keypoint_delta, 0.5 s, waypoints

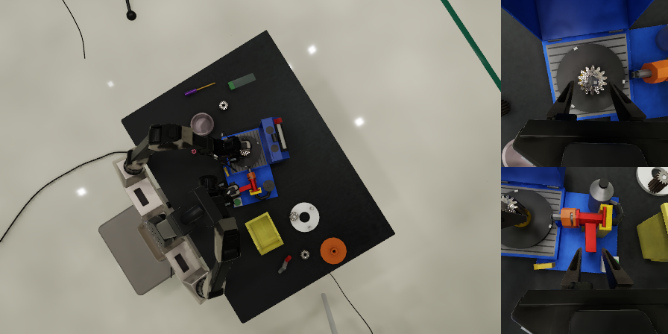R -63 1380 -30, 68 71 21, 33 -3 -94, 38. L -40 1393 156, 57 82 6, 11 0 -99, 67. Camera 1459, 0 100 6, 100 0 0

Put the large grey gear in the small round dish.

R500500500498500504501500496 L507510500500499496500498505
